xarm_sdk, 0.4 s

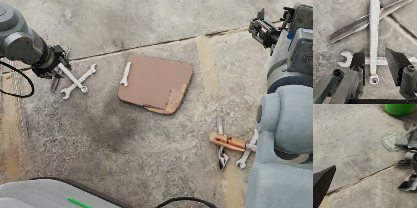R 546 -214 237, 82 11 -57, 13 -99 -1, 101. L 307 286 38, 1 0 -100, 91 -41 1, 27. Camera 203 -148 855, 13 19 -97, 36 -92 -13
right.set_servo_cartesian([546.2, -213.8, 237.3, -179.5, -55.5, 7.3])
right.set_gripper_position(850)
left.set_servo_cartesian([307.3, 285.8, 37.8, 179.6, -0.2, 66.0])
left.set_gripper_position(230)

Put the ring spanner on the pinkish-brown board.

left.set_servo_cartesian([306.2, 283.9, 27.1, 179.5, 0.2, 65.8])
left.set_gripper_position(236)
